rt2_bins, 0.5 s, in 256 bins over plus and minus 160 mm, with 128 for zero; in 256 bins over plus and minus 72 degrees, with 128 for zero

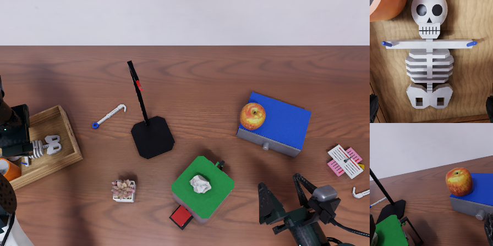R 233 -202 185, 94 32 -6, 28 -90 -34, 96. L 388 433 79, 0 5 -100, 95 31 2, 80. Camera 74 -4 803, 44 1 -90, 0 -100 -1

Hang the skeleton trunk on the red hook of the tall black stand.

0 128 128 128 128 128 128 0 128 128 128 128 128 128 44
